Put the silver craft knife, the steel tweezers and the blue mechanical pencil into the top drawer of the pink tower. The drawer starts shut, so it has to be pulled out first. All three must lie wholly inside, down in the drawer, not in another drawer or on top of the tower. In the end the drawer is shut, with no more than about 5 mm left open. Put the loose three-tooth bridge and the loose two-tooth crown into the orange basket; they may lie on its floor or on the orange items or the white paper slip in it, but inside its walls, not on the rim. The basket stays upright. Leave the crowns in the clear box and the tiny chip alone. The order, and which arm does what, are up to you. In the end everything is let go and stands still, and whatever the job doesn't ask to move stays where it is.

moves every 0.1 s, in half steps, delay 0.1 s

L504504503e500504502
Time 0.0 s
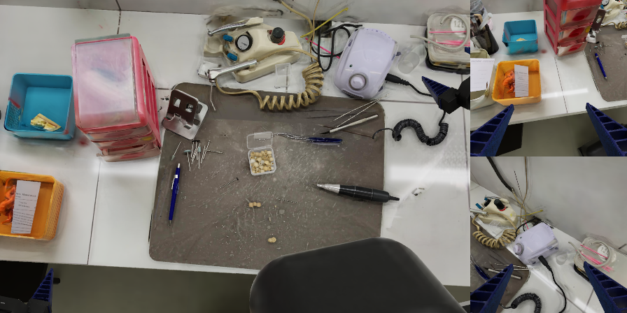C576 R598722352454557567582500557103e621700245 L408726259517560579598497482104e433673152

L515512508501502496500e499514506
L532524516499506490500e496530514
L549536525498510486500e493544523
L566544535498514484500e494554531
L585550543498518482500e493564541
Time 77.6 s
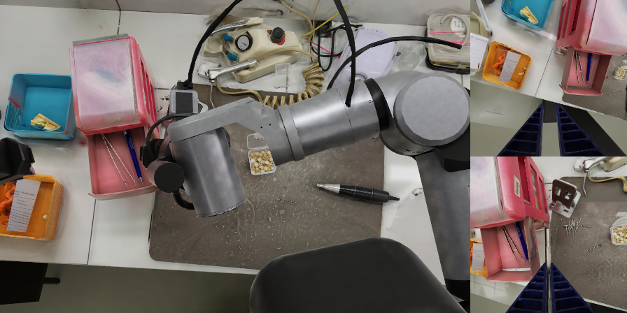C576 R466718303468590529595530512008e553642297 L417699293512598518593483532020e399647222

R420470477502474514492e473498488
R453482488501484508492e483498494
R478492495499494504492e492500497
R496496501
hold
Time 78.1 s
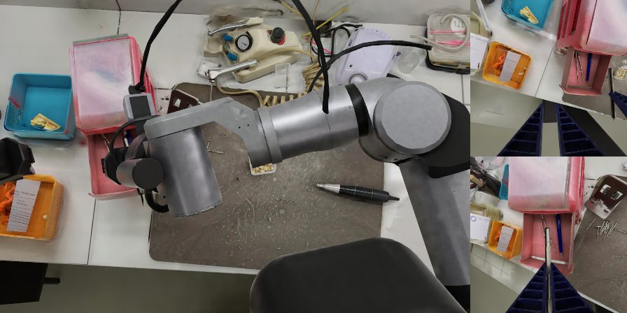C576 R455714301458587525590536524008e547642295 L417699293512598518593483532020e399647222

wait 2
R490506499
R482514500
R478518501
R481520504
R481520504
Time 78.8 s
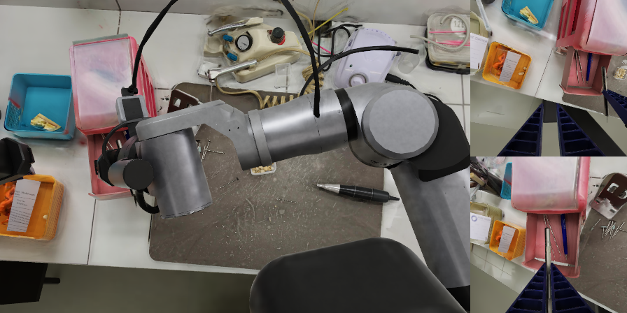C576 R451716300458587525590537524008e544644293 L417699293512598518593483532020e399647222

R481520504
R481520504
R481522504
R483524506
R487524510
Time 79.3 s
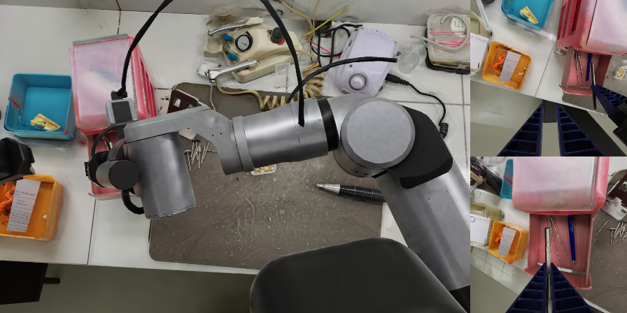C576 R446721301458587525590537525008e540647291 L417699293512598518593483532020e399647222

R492524513
R494524515498502500492e489506492
R494524517e487504492
R493520521
R493514521
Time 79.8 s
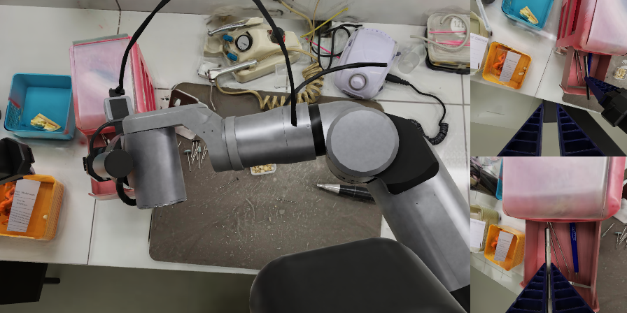C576 R444727305458587525590537524008e536650289 L417699293512598518593483532020e399647222

R493512523
R491510525
R489510525
R489508525502500500492
R491508525
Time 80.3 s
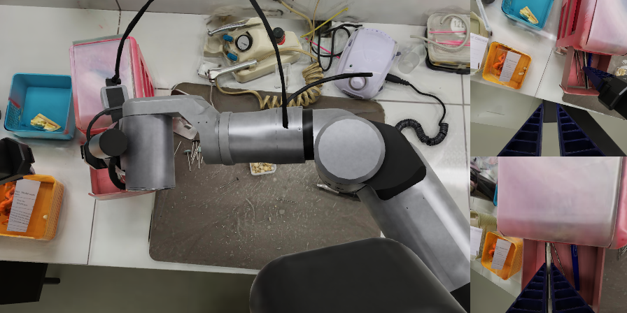C576 R441729311458587525590536525008e534652288 L417699293512598518593483532020e399647222

R491510519508500503492
R494512515511502506492
R499518506515500506492
R499518506521500507492
R502518498521498507492
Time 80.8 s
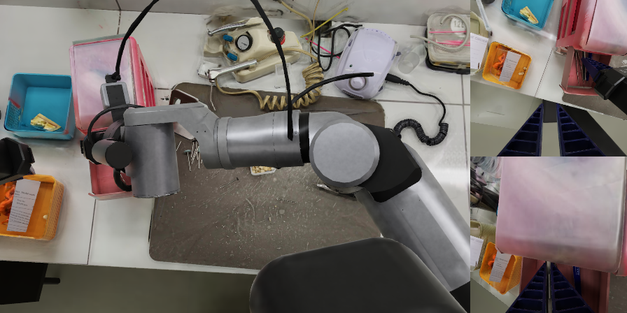C576 R440731315455582535589538527008e534653287 L417699293512598518593483532020e399647222

R501514494519496507492
R499508496510498501514
R495502493502498498511e491492495
R496498499500500500508
hold
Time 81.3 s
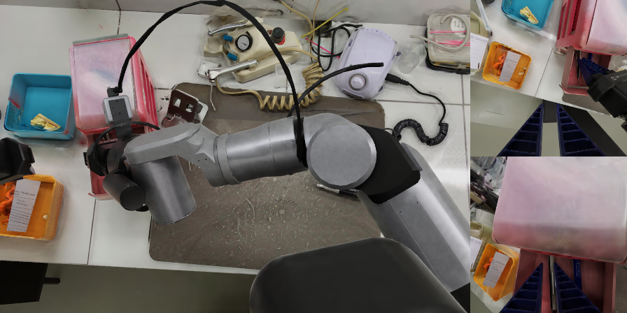C576 R439733314452577542587538532018e534652288 L417699293512598518593483532020e399647222

R506478497
R513454492
R520436470499502496500
R529436451497504494500
R532440438495506491500
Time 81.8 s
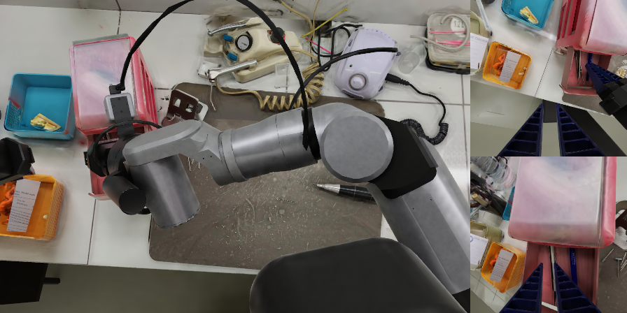C576 R444723309455579542589536529018e537645289 L417699293512598518593483532020e399647222

R539446433493508489500
R532454440493506491500
R526462453495504491500
R513478476e500498500
R501492492e502508502
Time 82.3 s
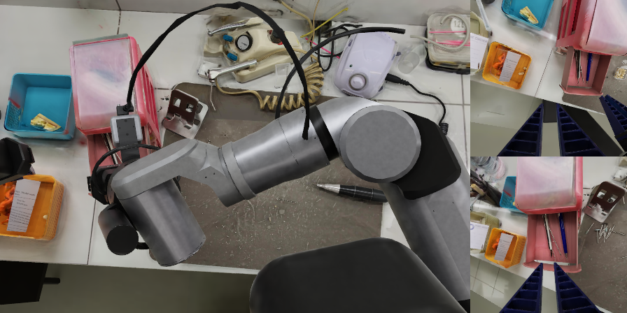C576 R451712297464584540593530522018e537636288 L417699293512598518593483532020e399647222

R501504496
hold
hold
R505510493500502500490
R508518485498502498490
